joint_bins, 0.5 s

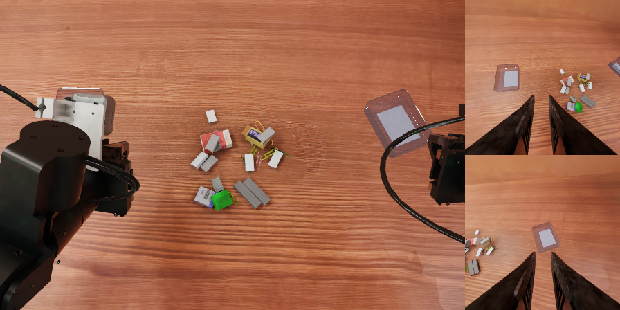R joints -10 48 24 -18 -16 -7, 272 -255 128, 76 14 -63, 10 -99 -11, 25. L joints -26 45 24 -21 -8 -15, 249 160 136, 74 -18 -65, -15 -98 10, 25. Camera 12 15 701, 38 0 -92, 2 -100 1

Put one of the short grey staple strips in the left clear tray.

140 209 195 70 145 105 65 107 217 199 75 140 121 67
